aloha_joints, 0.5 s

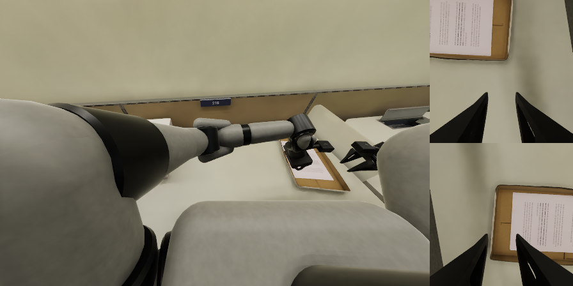R joints -31 90 -46 -68 25 -44 -74, 348 -507 200, 1 45 -90, 100 -3 0, 40. L joints -48 -17 -71 -83 31 68 -18, 357 -297 198, -1 -45 -89, -100 4 0, 39. Torso joints 650. Base. Camera 63 62 642, 69 0 -72, 0 -100 0
[-0.843, -0.300, -1.243, -1.447, 0.543, 1.181, -0.318, 0.43, -0.550, 1.572, -0.810, -1.188, 0.428, -0.760, -1.290, 0.44, 0.650, 0.000, 0.000, 0.000]

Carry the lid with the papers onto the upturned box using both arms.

[-0.843, -0.300, -1.243, -1.447, 0.543, 1.181, -0.319, 0.44, -0.550, 1.572, -0.810, -1.188, 0.428, -0.760, -1.290, 0.45, 0.650, -0.005, -0.024, -0.016]
